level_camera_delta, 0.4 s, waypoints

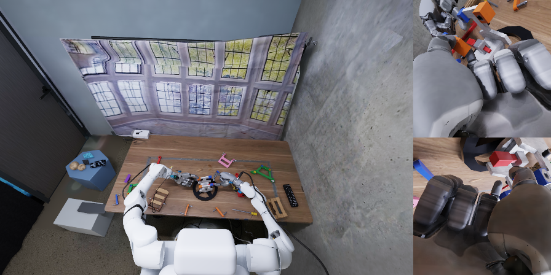R 74 1202 594, -71 69 -12, 15 -2 -99, 19, tips -51 -153 231, -48 -179 230, -23 -147 130, -4 -151 127, 16 -156 123. L -40 1180 605, 90 -21 -39, 19 98 -8, 21, tips -66 151 222, -67 181 222, -30 149 127, -9 149 125, 11 154 120. Camera 1293, 1 76 65, 100 -1 0

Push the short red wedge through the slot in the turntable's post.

R532478502500501500502t500500500i500500500 L496500488500475500479t500500500i500500500
